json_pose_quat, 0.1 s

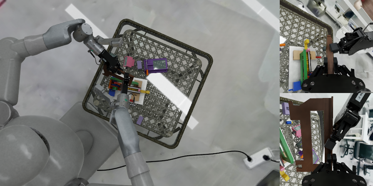R 512 8 292, 64 56 -52, 55 15 82, 3. L 506 47 287, 3 -89 -46, -74 -33 59, 13. Camera 414 -191 1491, 7 7 -99, 71 -70 0
{"right": {"position": [0.512, 0.008, 0.292], "rotation": [0.143, 0.458, 0.743, 0.466], "gripper": 0.003}, "left": {"position": [0.506, 0.047, 0.287], "rotation": [0.468, 0.786, -0.338, 0.221], "gripper": 0.013}}

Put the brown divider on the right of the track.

{"right": {"position": [0.512, 0.009, 0.292], "rotation": [0.142, 0.458, 0.743, 0.466], "gripper": 0.000}, "left": {"position": [0.505, 0.047, 0.287], "gripper": 0.000}}
